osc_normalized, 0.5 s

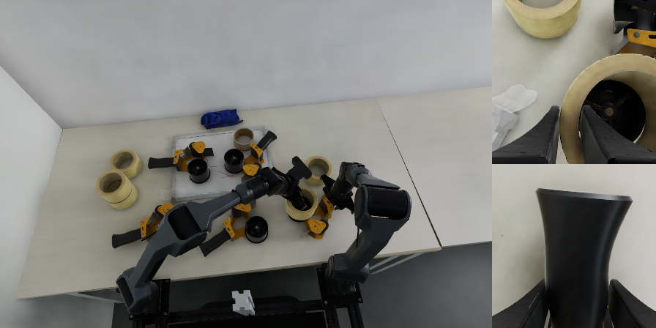R 254 -355 31, -2 1 -100, -88 -48 1, 46. L 273 -202 120, 23 -42 -88, -88 -48 -1, 16. Camera -114 -22 1001, 50 -3 -87, -9 -100 -2

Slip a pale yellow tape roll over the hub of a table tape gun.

[0.000, 0.000, 0.000, 0.000, 0.000, 0.000, 1.00, 0.009, -0.017, -0.209, 0.008, 0.002, 0.003, 0.76]
